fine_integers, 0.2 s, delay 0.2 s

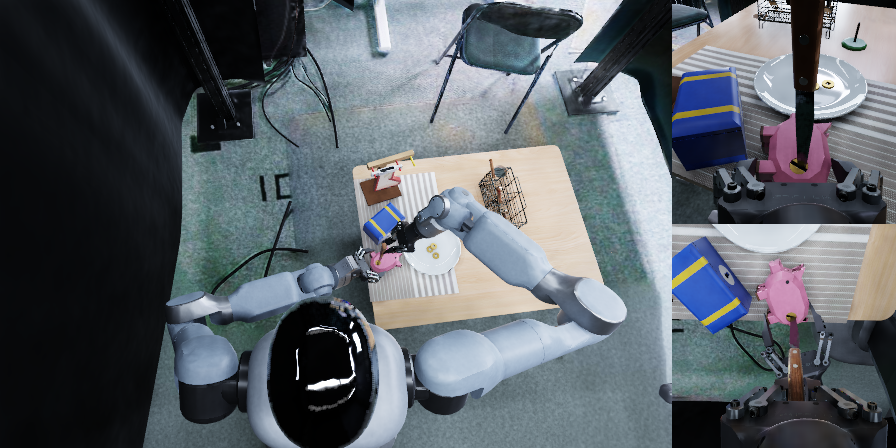R 339 -175 209, -11 48 -87, -99 -13 5, 17. L 343 -179 42, 34 -69 -64, -90 -44 1, 80. Camera 33 -9 1393, 31 -2 -95, -2 -100 1
33931,-17478,20902,-20841,18479,5920,1741,34252,-17912,4171,21185,-13114,9914,7999

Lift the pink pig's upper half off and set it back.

33595,-17451,20843,-23812,15244,6387,0,34244,-17902,4170,21205,-13113,9908,3937
